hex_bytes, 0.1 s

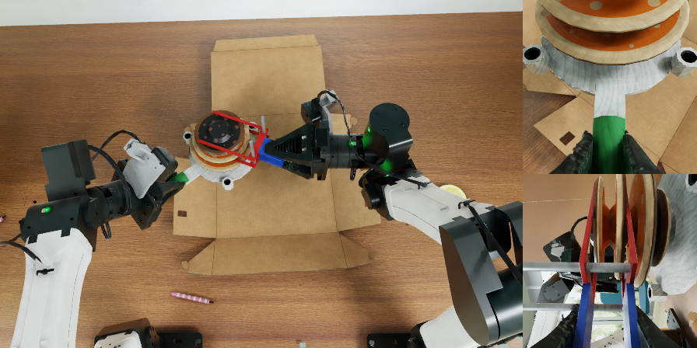R -3 654 295, -100 2 2, 2 100 -3, 28. L -174 699 261, 61 63 48, 63 -3 -77, 20. Camera 867, -3 93 36, 100 3 0

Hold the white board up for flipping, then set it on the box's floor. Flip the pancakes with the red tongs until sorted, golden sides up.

800800800800800800CE4800800800800800800FFF
